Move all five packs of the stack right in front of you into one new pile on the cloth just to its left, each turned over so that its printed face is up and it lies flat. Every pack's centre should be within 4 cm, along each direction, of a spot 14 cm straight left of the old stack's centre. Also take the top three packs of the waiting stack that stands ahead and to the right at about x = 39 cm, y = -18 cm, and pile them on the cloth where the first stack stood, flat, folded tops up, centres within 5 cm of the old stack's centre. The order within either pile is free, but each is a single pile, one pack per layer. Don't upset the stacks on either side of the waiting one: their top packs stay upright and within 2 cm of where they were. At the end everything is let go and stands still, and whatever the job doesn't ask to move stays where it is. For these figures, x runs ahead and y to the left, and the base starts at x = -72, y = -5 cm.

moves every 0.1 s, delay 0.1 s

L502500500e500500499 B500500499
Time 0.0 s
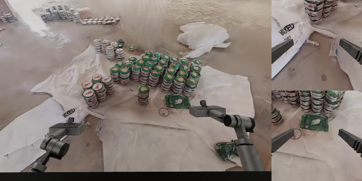C546 R597675378499567575600499503092e603634250 L404692359500568573600499501092e400637231 E500547

R503502498 L507502497501503499500e500500496
R503503498 L514501495502506497500e499500491
R501502499 L520500492503507496500e498499488
R501502499 L524498491504508495500e497499485
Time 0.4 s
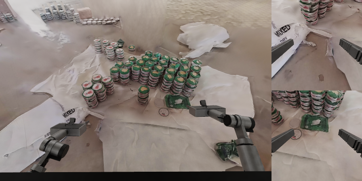C546 R597674380498566575600499503092e605634252 L410691360505566575600497496092e401636230 E500547

R502502499 L527495489506510494500e496498483
L528490487508510493500e495498479
L527486485509509493500e494497477
L525481485511508493500e494496476
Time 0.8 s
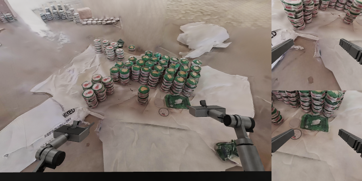C546 R597675380498566575600499503092e605634252 L423685355524554580597489478092e399635221 E500547

L520478483512506493500e494494474
L513474482513503493500e493493473
L506471482514500494500e492492472
L497470483514497495500e492490473
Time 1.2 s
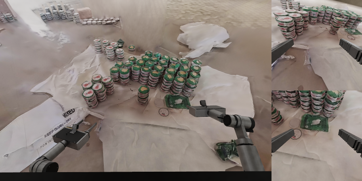C546 R597675380498567575600499503092e605634252 L429673349533533588594486470092e395632211 E500547

L487471482512494495500e493489472
L477475481510491496500e493488472
L470478480509488498500e493487473
L464485479506486499500e490486475
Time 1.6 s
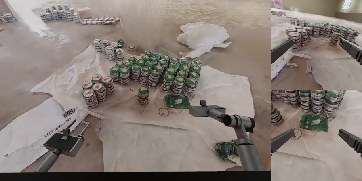C546 R597675380498567575600499503092e605634252 L421660342524515596597487478092e392627199 E500547

L457493476503483499500e491484475
L456500473500483501500e493484476
L457504472497484502500e493485478
L458509471495484502500e494485481
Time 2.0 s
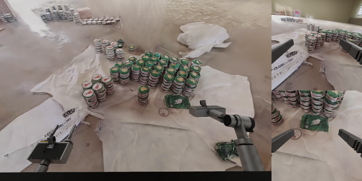C546 R597675380498567575600499503092e605634252 L402658332499513599599489502092e388621190 E500547

L460514470493485502500e495486483
L464517469492486503500e495486484
L470517470491488503500e496488487
L475516472491490503500e497489489
